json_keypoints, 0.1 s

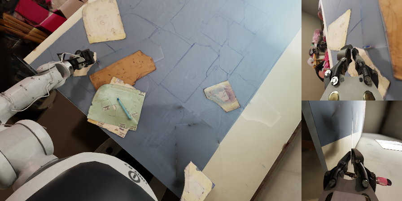R 122 -280 82, 93 30 -23, 22 6 97, 2. L 356 560 49, 86 8 -50, -33 -67 -66, 0. Camera 216 22 882, 18 15 -97, 64 -77 0
{"right": {"points": [10.5, -315.5, 109.2, 119.4, -280.7, 71.3, 124.2, -279.3, 92.4]}, "left": {"points": [252.6, 551.0, 109.6, 352.6, 553.6, 42.6, 359.1, 567.0, 55.9]}}

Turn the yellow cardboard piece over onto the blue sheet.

{"right": {"points": [22.0, -314.9, 111.0, 131.0, -278.7, 74.7, 135.6, -278.7, 94.2]}, "left": {"points": [252.5, 551.1, 109.4, 352.5, 553.6, 42.4, 359.1, 567.0, 55.7]}}
